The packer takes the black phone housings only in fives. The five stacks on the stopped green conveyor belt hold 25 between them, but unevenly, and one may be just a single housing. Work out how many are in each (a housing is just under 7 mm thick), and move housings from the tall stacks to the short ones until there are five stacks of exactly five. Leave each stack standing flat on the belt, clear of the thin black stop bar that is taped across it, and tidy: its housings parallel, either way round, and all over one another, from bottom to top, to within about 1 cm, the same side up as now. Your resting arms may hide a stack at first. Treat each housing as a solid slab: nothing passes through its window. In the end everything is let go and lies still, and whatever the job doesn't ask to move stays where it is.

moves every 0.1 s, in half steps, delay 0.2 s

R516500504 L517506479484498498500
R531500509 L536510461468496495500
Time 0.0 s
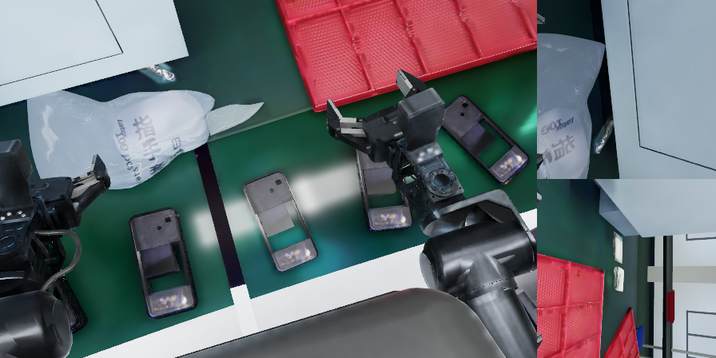C574 R534690343460525588591500541107e583656215 L428693313491560579599498512107e450659192

R525500508e546492515 L548502462469496493492
R510500502e551490518 L546504464468496495493e507504541
L546508462466496494491e512502546
R497502497 L538504462468496495495
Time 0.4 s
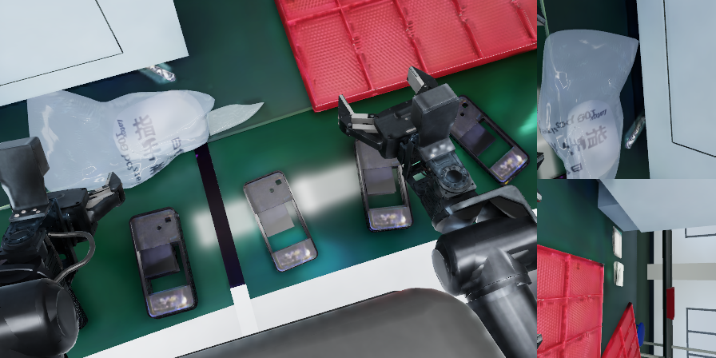C574 R538690344461525588591500540107e587655217 L437697303492579560599498517100e450660197

Re526494512 L526500484482498496500
Re531492516 L513512462472496497495e435490524
L527518449462494495500e449490533
L537522439454494493500e468492540
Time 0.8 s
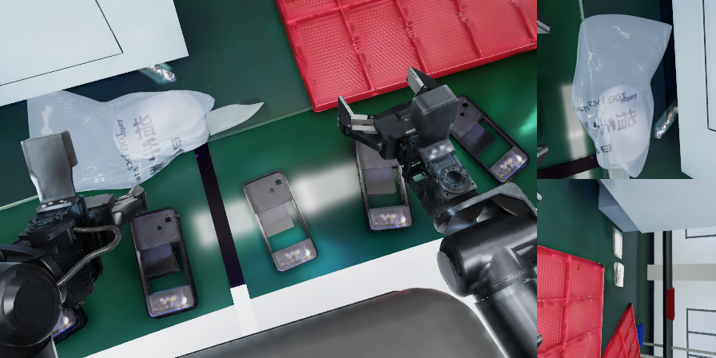C574 R538690344460525588591500541107e591654218 L444698298494587549598497518094e446659202

L542524434450492492500e419480528
Re523492514 L544526434448492492500e355454521
Re525492514 L535532430450496496500e340438526
L518536432456498502500e372438529
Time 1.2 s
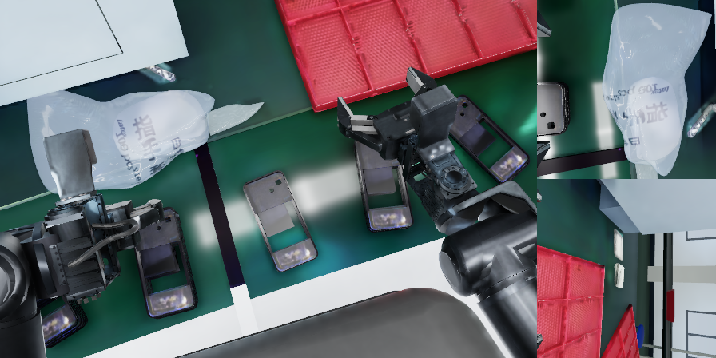C574 R538690344461525588591500541107e593654219 L454701291500596527597494524092e432655206

L500522467480502506500
L510508486489502502500
L512508484488500499500e473480520
L510510486488500499500
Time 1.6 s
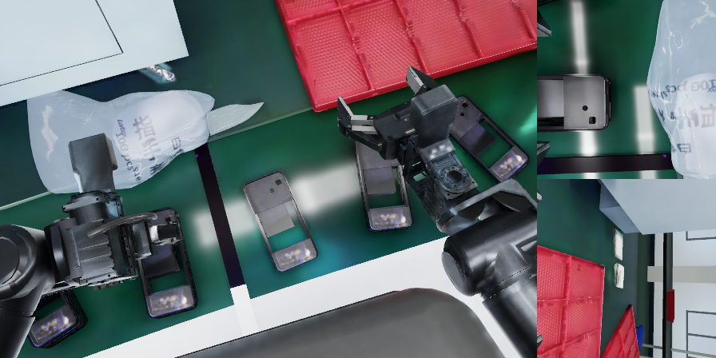C574 R538690344460525588591500541107e595653220 L456704284499599512597498525092e417648210

Re514496510 L507508489492500500500
Re514496510 L509506490492500500500
L507506487492500500500e477480517
L504506491492500500500
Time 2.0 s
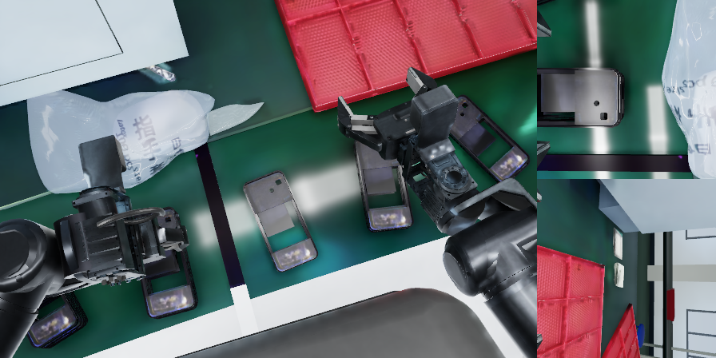C574 R538690344461525588591500541107e596653221 L459706281500600504597499525092e414646213

L504504491492500500500
L503502497
Le490490506
Le491492504
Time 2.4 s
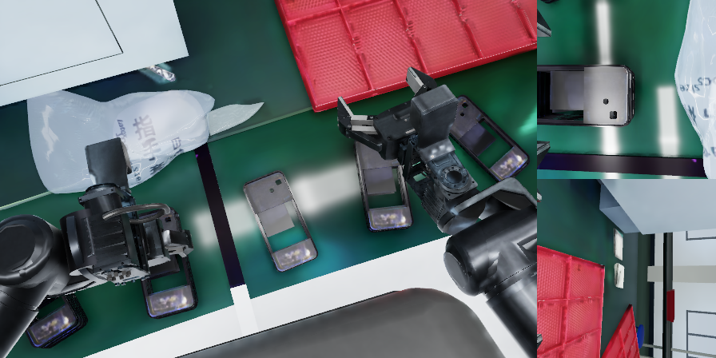C574 R538690344461525588591500541107e597653221 L460707279500600500597500526092e412643215

hold
hold
hold
L506522499
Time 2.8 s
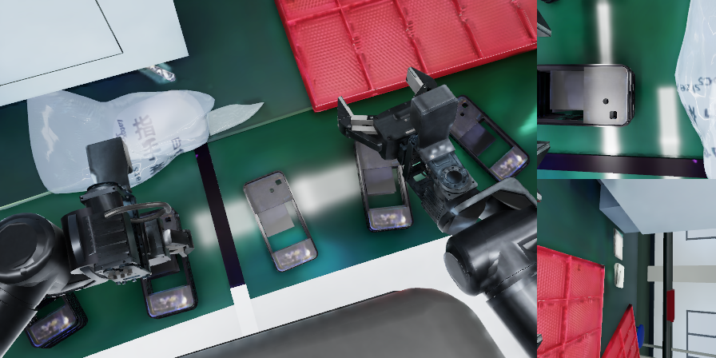C574 R538690344461525588591500541107e597653221 L459707279500600499597500526092e412643216

L510542500
L509534498
L505530497e489488514
L504532501e486484517
L494530499
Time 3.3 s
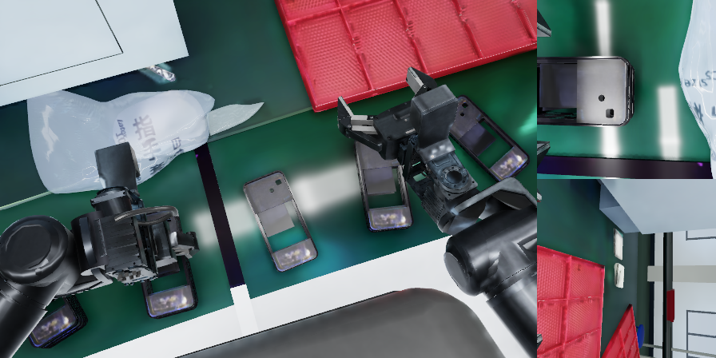C574 R538690344461525588591500541107e597652221 L462713280502600500597498526092e413644217

L498520500
L500518500
L502516500
L500516500e491490510
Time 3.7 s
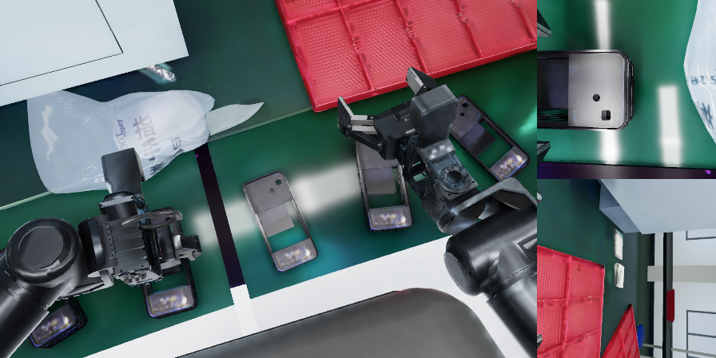C574 R538690344461525588591500541107e597652221 L461719280500600500597500526092e412642219

L500516500e491488512
L494512501
L496512499501500502494
L498512500502500500494
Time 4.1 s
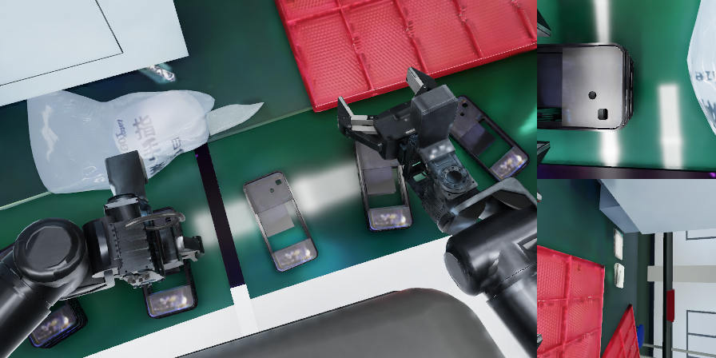C574 R538690344461525588591500541107e597652221 L461721280500600500597500526091e411641220

L500506498500500500461
L499502498498500500464
L499502498498500500475e494492507
L500502500500500500479e494492507
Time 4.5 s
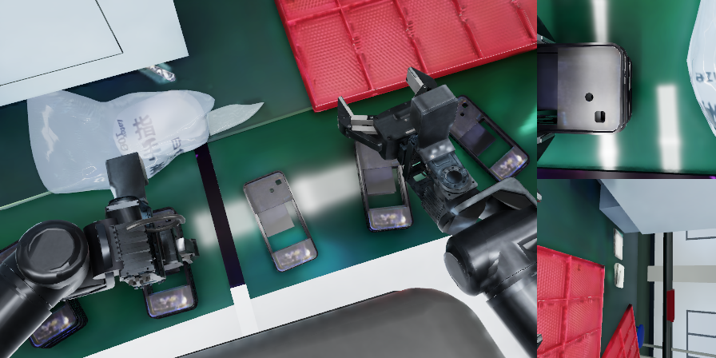C574 R538690344461525588591500541107e597652221 L461722280500600500597500526073e411641220

L500500500500500502479
L500500500500500500479
hold
hold
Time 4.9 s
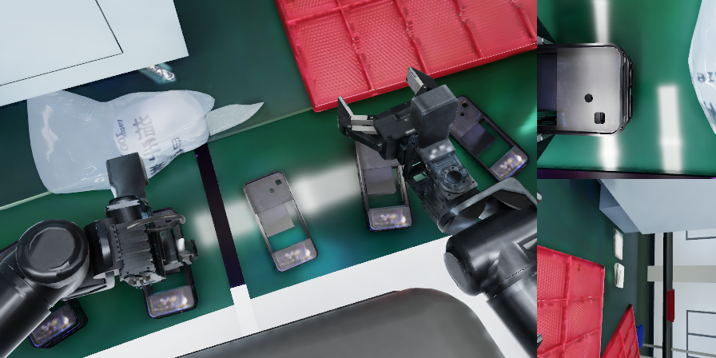C574 R538690344461525588591500541107e597652221 L461722280500600500597500526073e411641221

hold
hold
hold
L498480500
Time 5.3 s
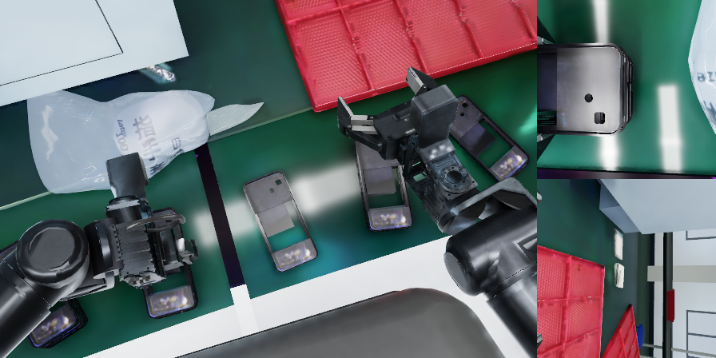C574 R538690344461525588591500541107e597652221 L461722280500600500597500525073e410640221

L498460500
L528464511502498500490
L557478520502496500490
L576484516500496498490
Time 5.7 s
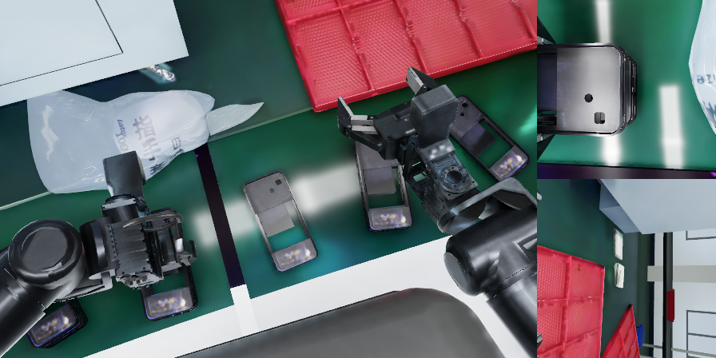C574 R538690344461525588591500541107e597652221 L462717280499600499596501527073e411640222

L573492513500496498490e531510534
L573502513500496498490e532508536
L572504515500498500490
L572506515500496500490
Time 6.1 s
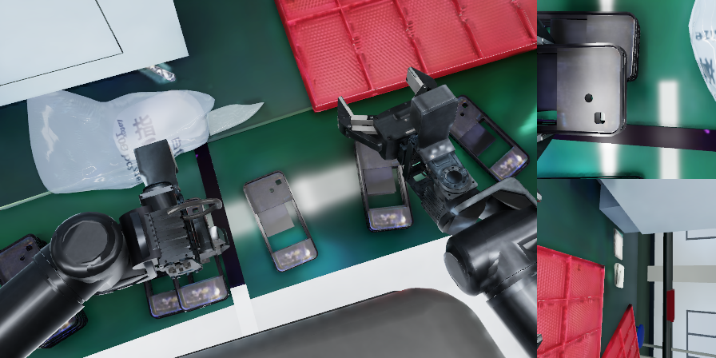C574 R538690344461525588591500541107e597652221 L477716283501600500595500530073e418643226

L574508516500496500490
L571510513500496500490e547506536
L571510511500496500490e545502537
L562508515500498502490
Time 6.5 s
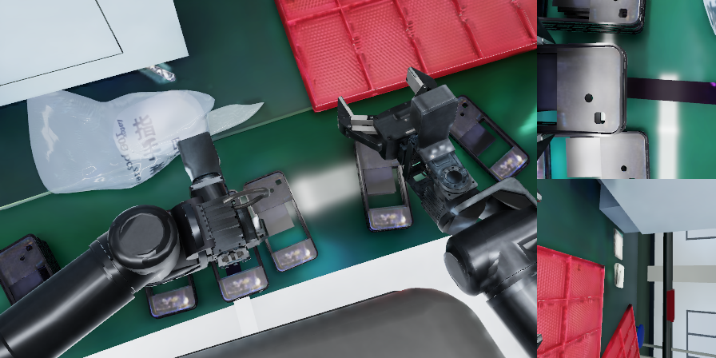C574 R538690344461525588591500541107e597652221 L492718286501600500594500534073e428646232

L557506511500498500490
L543506510
L525504506e513490524
L521504505500498500490e506486526
